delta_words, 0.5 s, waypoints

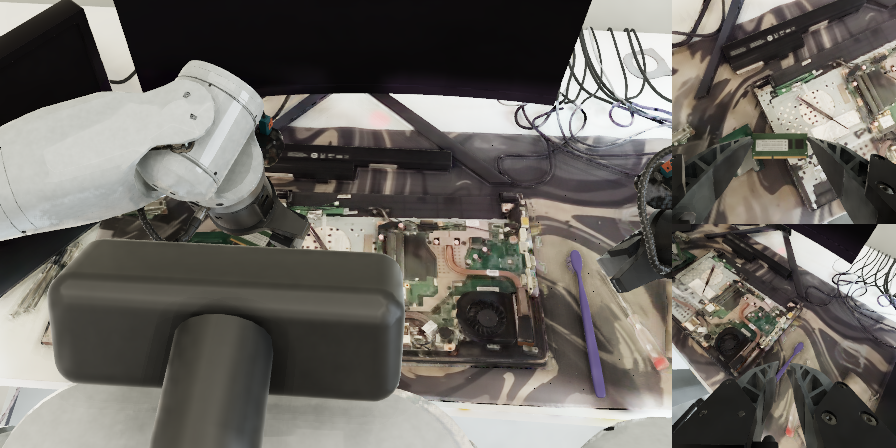R 297 666 397, -29 87 40, 81 0 58, 16. L -88 714 460, 12 97 23, 89 0 -46, 67. Camera 778, 0 83 55, 100 0 0

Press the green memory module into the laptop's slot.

R down 1 away 1 open 1 L right 110 cw 40 close 11
